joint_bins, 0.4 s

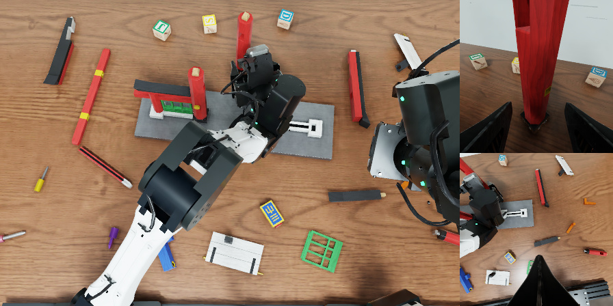R joints 21 70 93 -84 14 25, 247 -198 330, 52 -7 -85, -14 -99 0, 0. L joints -40 143 89 30 -53 -22, 537 -9 57, 93 28 -25, 29 -96 2, 61. Camera 31 37 885, 33 -1 -94, 1 -100 1

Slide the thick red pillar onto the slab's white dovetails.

128 128 128 128 128 128 0 131 134 135 129 130 129 170
